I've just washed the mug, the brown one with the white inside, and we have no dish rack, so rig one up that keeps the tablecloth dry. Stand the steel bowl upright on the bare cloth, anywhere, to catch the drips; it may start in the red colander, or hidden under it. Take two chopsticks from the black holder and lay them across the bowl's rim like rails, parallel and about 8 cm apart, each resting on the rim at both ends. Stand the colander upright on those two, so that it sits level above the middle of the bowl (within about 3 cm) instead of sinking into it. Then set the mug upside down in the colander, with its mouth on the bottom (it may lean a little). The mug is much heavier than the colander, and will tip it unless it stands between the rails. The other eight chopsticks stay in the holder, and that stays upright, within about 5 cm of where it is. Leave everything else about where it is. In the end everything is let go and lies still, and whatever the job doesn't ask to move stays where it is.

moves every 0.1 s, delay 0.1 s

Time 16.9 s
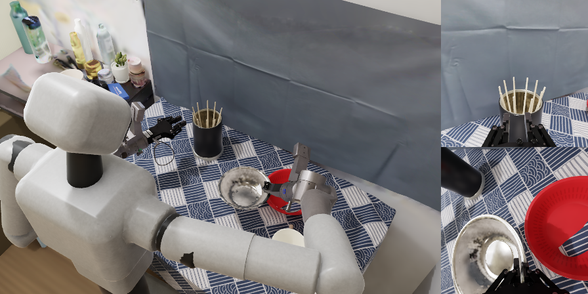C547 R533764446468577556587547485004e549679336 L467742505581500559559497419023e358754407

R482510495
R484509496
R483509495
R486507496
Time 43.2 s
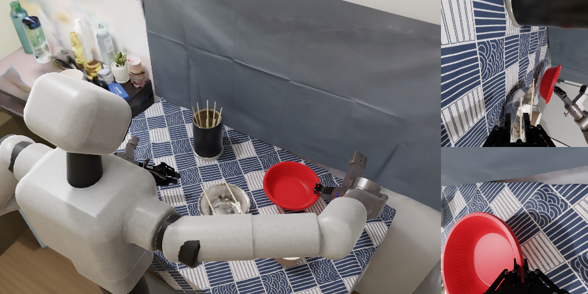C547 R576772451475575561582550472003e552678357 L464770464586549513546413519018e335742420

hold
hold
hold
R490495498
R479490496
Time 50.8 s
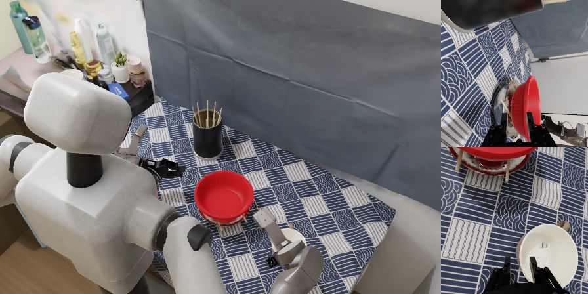C547 R539777399493585552587480545030e508704293 L469762465596529505529406480029e333740426

R499507505 L509491504514510493500
R501503503500501500470 L508491504514509493500
R501501501500501500470 L509490504515509493500
R501500501500501500483 L509491504514510493500
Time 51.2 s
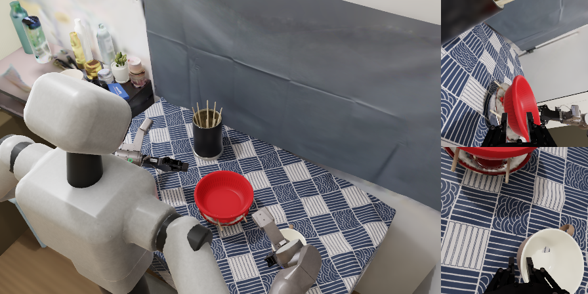C547 R538779400493585552587480545012e510704294 L472757466598518495514410458029e335739432

R500499501500500500494 L509490504514510493500
R500500501500500500494 L509491506515510493500
R500500501500500500494 L510490505515510493500
R500486501 L510490506514509493500e515502516
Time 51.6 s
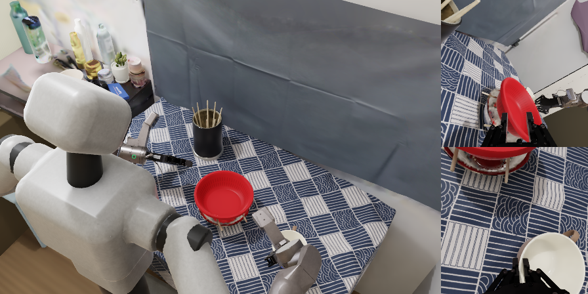C547 R538779400493585552587480545007e510704294 L476753466598509483497421439029e339739439

R500473501 L510489505514509492500e516502516
R501464507502497497494 L510489505514509492500
R501463510501495496494 L510490505513509493500
R500474508501496497494 L507492505509505496500
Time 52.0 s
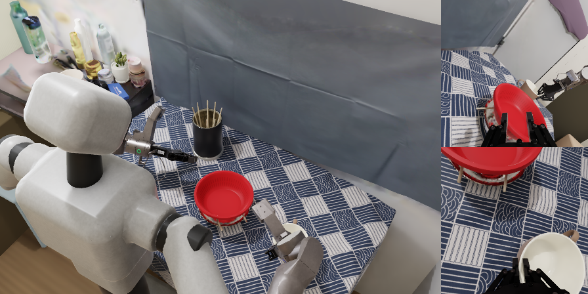C547 R538769401492585552586479547007e510704294 L479749467595503470479436426029e344739446

R500477515502492494494 L508492504510506495500
R499476523502487492494 L509490502513509493500
R499474531502484489494 L511488505514509492500
R499477532502483488494 L511488505515509492500
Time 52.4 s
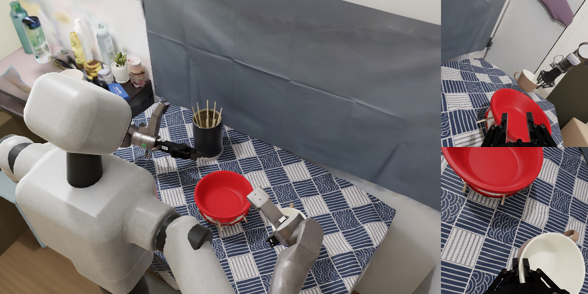C547 R538760408492585552577472557007e517702297 L482746467592501460465451420029e350739452

R498478532503482489494 L511489505515510492500
R499478532503482489494 L511488505514510492500
R500478532502482489494 L510489505513508493500
R499478532502482488494 L509490504512507494500
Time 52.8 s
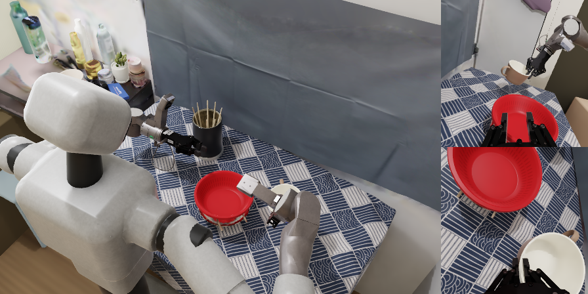C547 R537752420492585552555460573007e529697306 L485742468585500447449472418029e359737459

R500478532502483488494 L507493503508505496500
R499478532502483489494 L505495502505503498500
R499477532502483489494 L503498501503502499500
R499478532503483489494 L502499501e500492508
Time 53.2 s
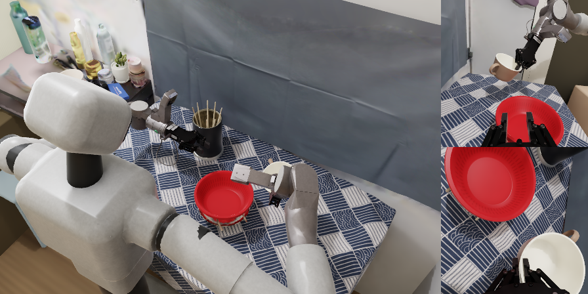C547 R536745432492585552529452583007e540690317 L487739469581502442443483420029e364735462

R499480529504483488494 Le497492508
R499482526505485488494
R498486520507487488494
R497489515509488487494
